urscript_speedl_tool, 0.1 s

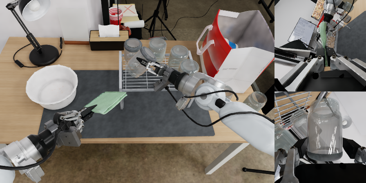R 48 589 579, -73 12 67, -58 -63 -52, 75. L -103 531 319, 67 15 73, 29 85 -44, 6. Camera 857, 3 81 58, 100 -4 0

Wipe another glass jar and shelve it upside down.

speedl(in_tool([-0.007, -0.035, 0.006, 0.59, 0.00, -0.40]), a=5) # right
rq_move(169) # right
speedl(in_tool([0.001, -0.008, 0.000, 0.02, 0.00, 1.95]), a=5) # left
rq_move(255) # left
